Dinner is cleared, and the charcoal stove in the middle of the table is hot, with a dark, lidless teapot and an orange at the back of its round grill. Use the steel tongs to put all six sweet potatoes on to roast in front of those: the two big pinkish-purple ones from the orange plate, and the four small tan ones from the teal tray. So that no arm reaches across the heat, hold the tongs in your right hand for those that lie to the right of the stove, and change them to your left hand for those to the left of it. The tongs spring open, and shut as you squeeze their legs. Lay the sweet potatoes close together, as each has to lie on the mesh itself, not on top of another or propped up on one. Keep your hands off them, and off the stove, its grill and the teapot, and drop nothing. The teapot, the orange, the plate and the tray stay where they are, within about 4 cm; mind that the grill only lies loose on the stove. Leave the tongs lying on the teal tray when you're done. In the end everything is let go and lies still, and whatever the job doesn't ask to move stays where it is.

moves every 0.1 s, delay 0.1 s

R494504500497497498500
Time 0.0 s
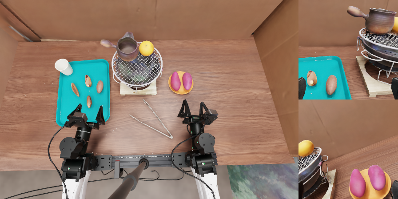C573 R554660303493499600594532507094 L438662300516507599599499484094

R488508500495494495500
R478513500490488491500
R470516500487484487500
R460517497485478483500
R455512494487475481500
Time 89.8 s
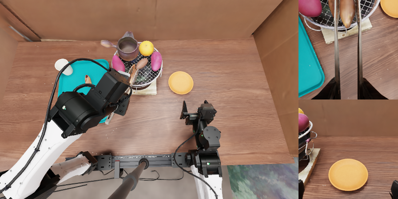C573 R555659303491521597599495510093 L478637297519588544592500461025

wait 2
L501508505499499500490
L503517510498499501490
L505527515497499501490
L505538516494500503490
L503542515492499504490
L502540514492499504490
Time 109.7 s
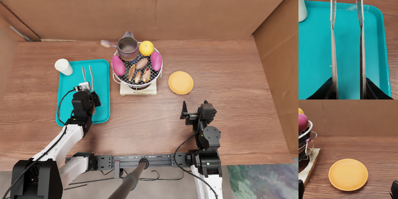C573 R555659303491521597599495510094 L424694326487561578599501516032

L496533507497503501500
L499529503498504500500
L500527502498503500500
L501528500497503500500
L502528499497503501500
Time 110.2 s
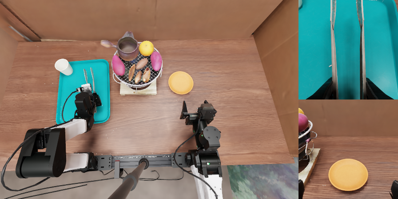C573 R555659303491521597599495510094 L422704328487560579599501516032

L502526498498503501500
L502524498497503501500
L502517498497503500500
L503509499498503500500
L502503500
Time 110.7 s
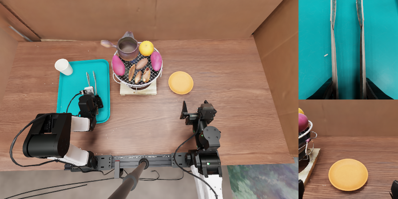C573 R555659303491521597599495510094 L422712328487562577599502515032

L502503500
L502503501
L502503501
L502503501
hold
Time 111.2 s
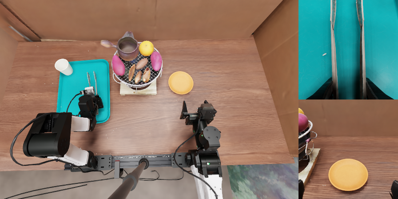C573 R555659303491521597599495510094 L422712327488562577599502514032

hold
hold
hold
hold
L500499501500500500540
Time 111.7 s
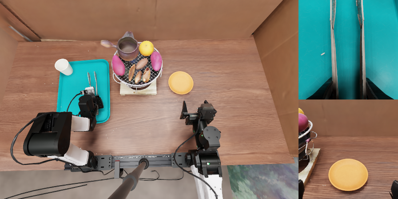C573 R555659303491521597599495510094 L423712327489562577599502513032

L500499501500500500540
L500499501500500500540
L499499501500500500523
L499499501500500500511
hold
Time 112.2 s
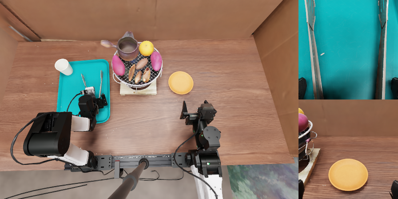C573 R555659303491521597599495510094 L423712328489562577599502513093

hold
hold
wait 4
L500490500503499500500
L500480501507499500500
L500467500510500501500
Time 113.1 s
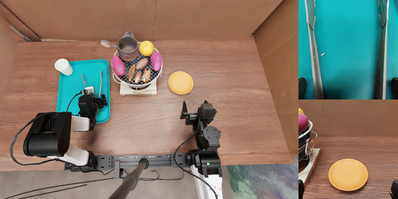C573 R555659303491521597599495510094 L423711328489561578599501513093

L501461496511500501500
L502458488509500501500
L503458482507500502500
L503459482506500502500
L502461483506499503500
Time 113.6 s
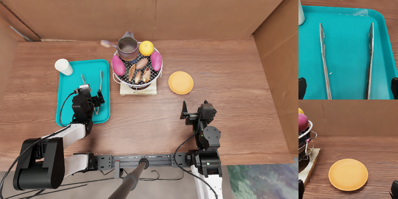C573 R555659303491521597599495510094 L423691327489550586599501512093

L502469485505499503500
L503474487505499503500
L502481490503499502500
L502486492502499502500
L501491496
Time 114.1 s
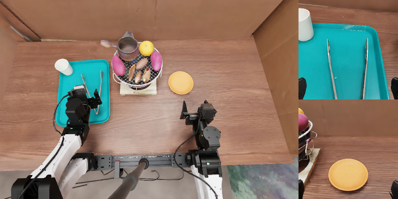C573 R555659303491521597599495510094 L423680322488546588599502512093

L501493499
L501496500
L501497500
L501497500
L501497500
L501497500
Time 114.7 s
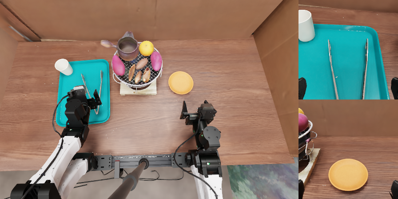C573 R555659303491521597599495510094 L423679322488546588599503512093

L501498500
hold
hold
hold
hold
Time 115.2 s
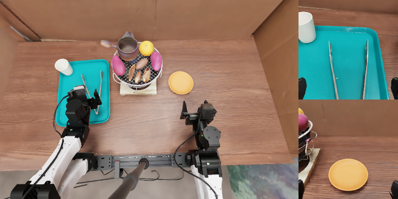C573 R555659303491521597599495510094 L423679322487545588599504513093

hold
hold
hold
hold
hold
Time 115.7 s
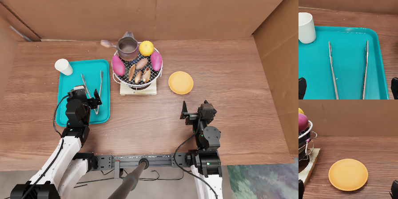C573 R555659303491521597599495510094 L423679322487545589599504513093

hold
hold
hold
hold
hold
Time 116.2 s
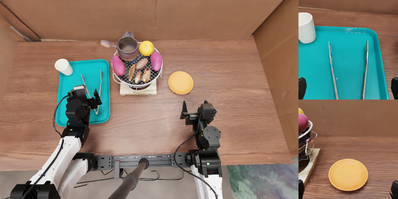C573 R555659303491521597599495510094 L423679322487545589599504513093

hold
hold
hold
hold
hold
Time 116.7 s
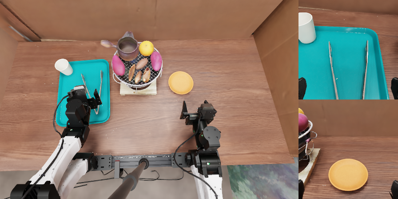C573 R555659303491521597599495510094 L423679322487545589599504513093

done
